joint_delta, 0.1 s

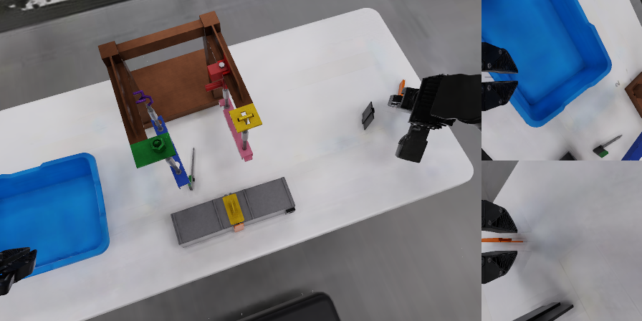R joints -36 -51 45 -61 82 -29 40, 520 -523 32, 41 -30 -86, 58 82 -1, 23. L joints -41 89 -59 -115 70 40 -10, 405 373 164, 38 -27 -88, -57 -82 0, 9. Camera 227 17 817, 33 -11 -94, -32 -95 0

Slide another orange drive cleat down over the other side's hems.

R489513507528512500486499 L500500500500500500500501
